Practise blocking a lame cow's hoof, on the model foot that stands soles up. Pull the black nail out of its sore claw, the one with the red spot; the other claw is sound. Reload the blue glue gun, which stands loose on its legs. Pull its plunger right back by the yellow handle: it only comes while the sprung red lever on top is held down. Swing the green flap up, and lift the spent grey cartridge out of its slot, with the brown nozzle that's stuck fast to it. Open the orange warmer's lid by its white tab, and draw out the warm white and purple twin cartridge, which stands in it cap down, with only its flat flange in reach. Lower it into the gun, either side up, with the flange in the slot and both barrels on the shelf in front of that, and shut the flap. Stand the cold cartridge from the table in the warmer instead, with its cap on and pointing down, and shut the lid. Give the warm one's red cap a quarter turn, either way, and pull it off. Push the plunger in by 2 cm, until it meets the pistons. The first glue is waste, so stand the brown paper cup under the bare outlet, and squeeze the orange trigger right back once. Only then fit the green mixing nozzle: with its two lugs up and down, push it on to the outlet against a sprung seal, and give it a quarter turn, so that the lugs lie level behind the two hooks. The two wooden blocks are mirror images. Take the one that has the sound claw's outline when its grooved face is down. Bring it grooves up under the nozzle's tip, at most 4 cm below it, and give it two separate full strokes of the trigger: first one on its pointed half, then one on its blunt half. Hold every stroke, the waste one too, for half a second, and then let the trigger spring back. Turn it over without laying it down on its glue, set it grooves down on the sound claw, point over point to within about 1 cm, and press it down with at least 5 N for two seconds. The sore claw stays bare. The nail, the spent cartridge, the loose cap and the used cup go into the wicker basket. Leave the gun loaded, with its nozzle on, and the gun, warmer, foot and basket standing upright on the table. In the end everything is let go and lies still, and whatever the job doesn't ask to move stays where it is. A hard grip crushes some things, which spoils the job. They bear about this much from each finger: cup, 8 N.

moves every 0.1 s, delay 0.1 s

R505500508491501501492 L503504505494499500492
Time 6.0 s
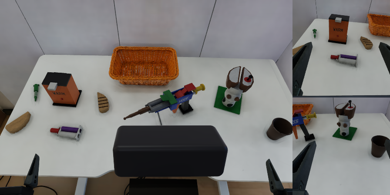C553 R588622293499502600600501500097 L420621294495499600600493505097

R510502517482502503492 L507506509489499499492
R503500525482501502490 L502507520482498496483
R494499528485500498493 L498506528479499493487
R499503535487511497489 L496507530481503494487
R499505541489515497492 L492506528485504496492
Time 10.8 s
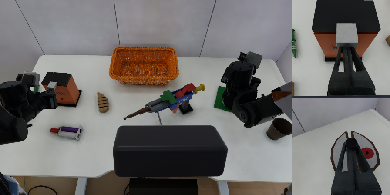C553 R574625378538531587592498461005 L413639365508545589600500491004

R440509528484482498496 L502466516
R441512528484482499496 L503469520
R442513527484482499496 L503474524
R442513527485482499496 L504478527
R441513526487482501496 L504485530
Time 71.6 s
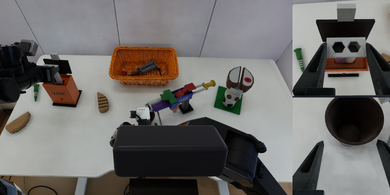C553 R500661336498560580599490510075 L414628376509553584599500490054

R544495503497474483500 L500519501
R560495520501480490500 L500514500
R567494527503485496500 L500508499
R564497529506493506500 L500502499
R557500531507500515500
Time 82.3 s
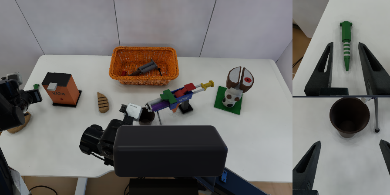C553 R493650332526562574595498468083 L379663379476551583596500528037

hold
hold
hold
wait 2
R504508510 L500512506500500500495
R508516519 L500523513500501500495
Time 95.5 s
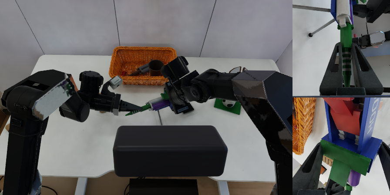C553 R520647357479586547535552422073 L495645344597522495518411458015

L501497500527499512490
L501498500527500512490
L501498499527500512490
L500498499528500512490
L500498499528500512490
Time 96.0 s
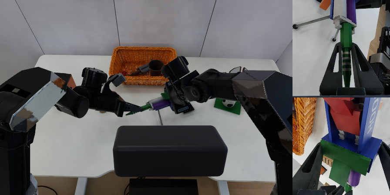C553 R520647357479586547535552422073 L496645345589544512536449422015

L501498498528500512490
L501498498528500512490
L501499498524500510490
L501499497520501508490
L498499497511501503490
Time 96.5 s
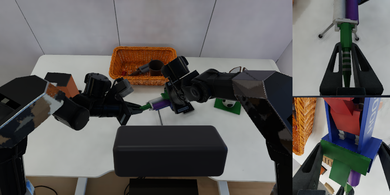C553 R520647357479586547535552422073 L496645345579551534542497409015

L495499496503501500490
L496499497500501499517
L497500498500500500517
L497500499500500500512
R504500503 L497501499
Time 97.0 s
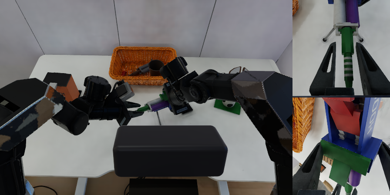C553 R518647356478586546536551422073 L495644344579550536541500409031

R505499504 L497502499
R505500503 L497502499
R504499503 L498501499
R503500502
R503500502
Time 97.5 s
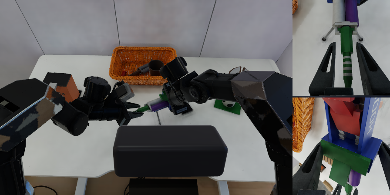C553 R519647356478586546536551422073 L495645344579551535541499409031

R502500502
R502500502
R502499502
R502499501
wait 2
R501500500500500500514 L493487500498499500500
R501500500500500500513 L487474498497497500500
R502488493500499500508 L480477510492486501511
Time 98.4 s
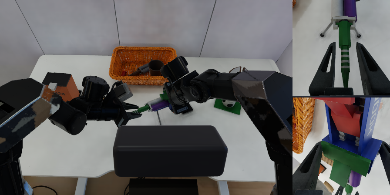C553 R520647357479586547535551422084 L492642343578553534542497409031

R503476485 L476492518484476503511
R504470479505491498500 L473508522481471505506
R503473475509483495500 L473512522483471506500
R500489476512477492500 L472516523485470507506
R497501481515474490500 L470520524486470509506
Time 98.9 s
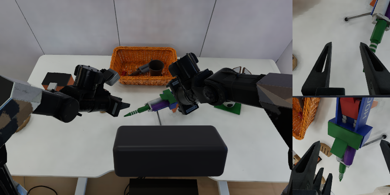C553 R522635349474581553554557438085 L478643352551570549581479445044

R498509483515474489500 L469523524488470511509
R498511483515474489500 L468523525490469511507
R501512486517475489500 L468523524491469511514
R503514488517476488500 L467524524492468512511
R507521491517478485493 L472521521495473511506
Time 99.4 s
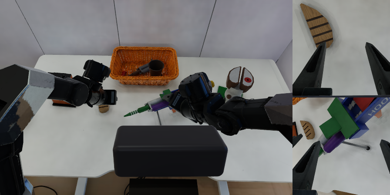C553 R523639345464569563584553490085 L460654363506586551600492503062

R510525495519480484493 L478518518497478509500
R513531498519484482500 L488510510498488505500
R516536500518487479500 L497503505500497502500
R518536506518488478500
R521533511519489478500 L500498502
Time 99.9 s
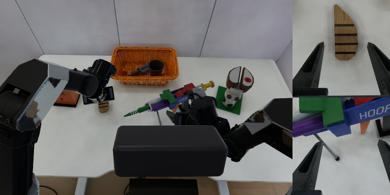C553 R528650346464553576593517532078 L455660367489587547598500522063

R524527514514492482500 L500499502
R523521513509495487500
R513509509505498495500
R504505501
R498503498
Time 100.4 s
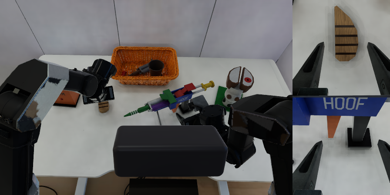C553 R537658353468546583592493539078 L454660367489587548598500522063

R497501498
R497501498
R498501498
R498501498
R499501498
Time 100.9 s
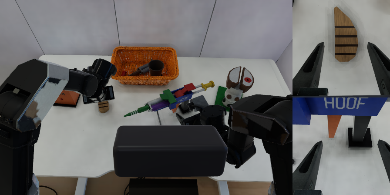C553 R537658352468546583591493540078 L454659367489587548598500522063

hold
hold
hold
R497504507 L500514504500500500494
R494509514 L501528508500500500494
R492512521 L498536508
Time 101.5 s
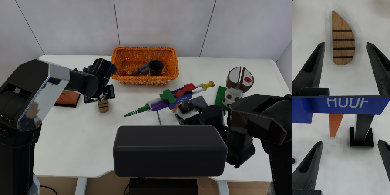C553 R535659354467546582591493541078 L456662370490585551598498522058

R491513522 L495536508497500501500
R493511521 L496520505498500500468
R494510518 L498508501499500500468
R498506511 L501500500500500499482
R500502505 L501499500500500499486
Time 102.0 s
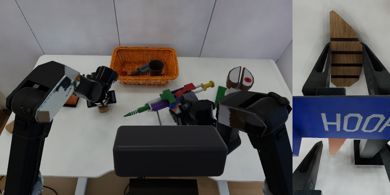C553 R531665362467547582591493541078 L454672372488587548597501522040

R501500502 L500499500500500500486
R501499502 L500499500500500500486
R501499502
R501499502
hold
hold
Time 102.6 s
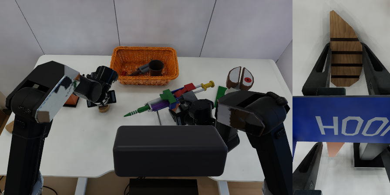C553 R532665362467547582591493541078 L454672372488587548597500522040

hold
L500494500
L500487500
L503476491498509500490
L506469482496517500490
L507474470496524500490
L507484462496530500490
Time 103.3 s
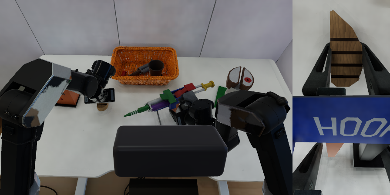C553 R532665362467547582591493541078 L457661366499589546600501499040

L507492456496532500490
L507492457497532499490
L508491457499532498490
L507491458500531498490
L507491457502531497490
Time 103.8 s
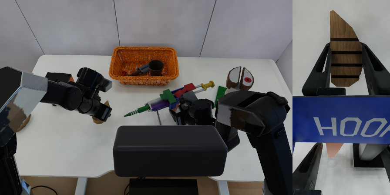C553 R532665362467547582591493541078 L462656345526590534581499442040

L508492457503532497490
L506494463503527497490
L505495470503521497490
L502498483502511498490
L501500493501503499490
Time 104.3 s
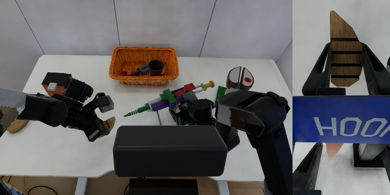C553 R532665362467547582591493541078 L465653329543587524550499413040

L500501498
hold
hold
hold
hold
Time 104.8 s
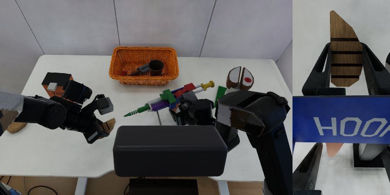C553 R532665362467547582591493541078 L465653329543587524550500413040

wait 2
L513501505
L525501511
L530502515501499501490
L529502514
R500500500499500500486 L518501508
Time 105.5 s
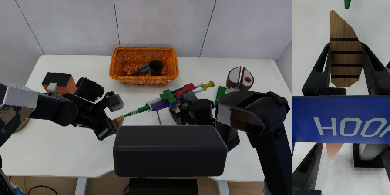C553 R532665362467547582591493541078 L475653333543587525550500414040

R500500500499500500486 L506501504
R500499500500500500492 L500501502
hold
hold
L499500502
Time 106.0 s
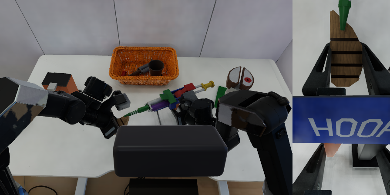C553 R532665362467547582591493540065 L477654334543587525550500413040

R502500501501500498485
R505501502502500495485
R507501503503500494471
R507501503503500493476
R504500502502500497485
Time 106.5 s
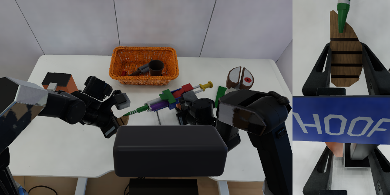C553 R534665364471547583591485540043 L477654334543587525550501413040

R502501501501499498487
R501501501501500499487
R501501500500500499487
hold
hold
